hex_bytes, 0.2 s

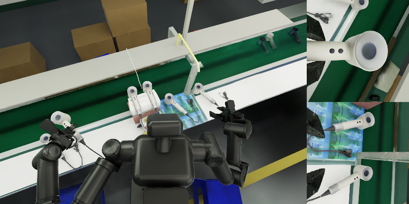R 436 1092 522, -31 69 65, 90 0 43, 63. L -535 968 340, -31 78 54, 68 -21 70, 38. Camera 1355, -1 88 48, 100 1 0

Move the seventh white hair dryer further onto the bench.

800800800800800800527A208A494C8BC844710FFF
